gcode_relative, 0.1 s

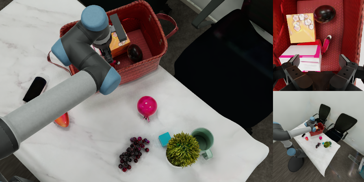R 624 66 190, 11 7 -99, -50 -86 -11, 85. Camera 240 -377 1399, 25 20 -95, 61 -79 0

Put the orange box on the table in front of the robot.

G91 G1 X10.6 Y1.8 Z-5.4
